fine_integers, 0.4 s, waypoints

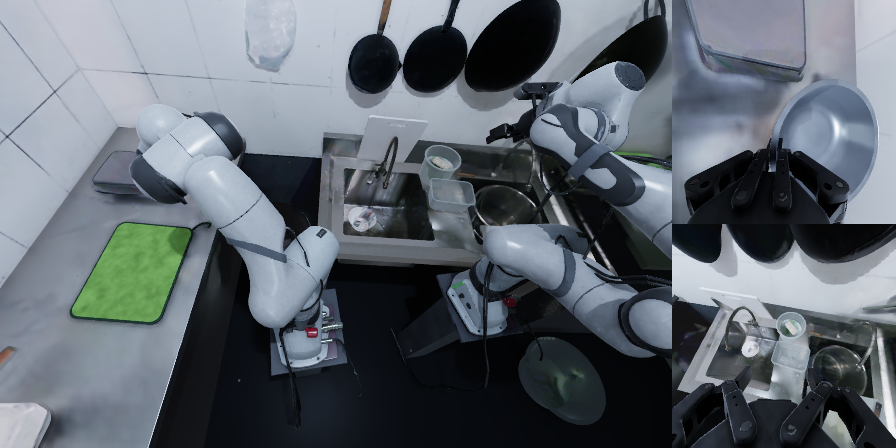R 348 -366 725, 50 -1 -87, -1 -100 1, 88. L 646 685 386, 36 1 -93, 89 -29 34, 11. Camera -259 311 1274, 53 -16 -83, -17 -98 8
34789,-36554,72489,30247,-144,8052,8836,64622,68479,38646,23321,17257,4372,1052

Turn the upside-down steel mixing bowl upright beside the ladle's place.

34787,-36552,72488,30248,-144,8051,8840,64819,68343,38309,23237,17378,4346,22
